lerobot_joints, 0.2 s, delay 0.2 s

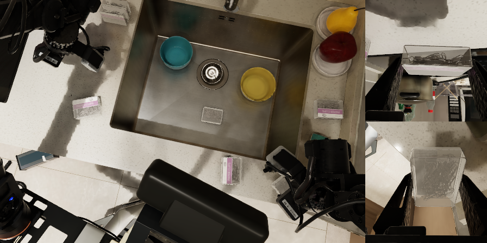R joints 29 93 -72 42 -13 -38, 298 -211 292, 0 0 -100, 90 -44 0, 48. L joints 3 99 -79 41 30 91, 351 439 288, -3 52 -85, -100 -4 1, 67. Camera 241 33 903, 14 7 -99, 45 -89 0
{"right_j1.pos": 29.2, "right_j2.pos": 92.9, "right_j3.pos": -71.6, "right_j4.pos": 41.8, "right_j5.pos": -13.5, "right_j6.pos": -37.6, "right_grip.pos": 51, "left_j1.pos": 3.4, "left_j2.pos": 98.6, "left_j3.pos": -79.3, "left_j4.pos": 41.1, "left_j5.pos": 30.2, "left_j6.pos": 91.0, "left_grip.pos": 71}

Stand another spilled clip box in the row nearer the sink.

{"right_j1.pos": 29.2, "right_j2.pos": 92.9, "right_j3.pos": -71.6, "right_j4.pos": 41.8, "right_j5.pos": -13.5, "right_j6.pos": -37.6, "right_grip.pos": 38, "left_j1.pos": 3.4, "left_j2.pos": 98.2, "left_j3.pos": -79.6, "left_j4.pos": 41.2, "left_j5.pos": 30.1, "left_j6.pos": 90.8, "left_grip.pos": 58}
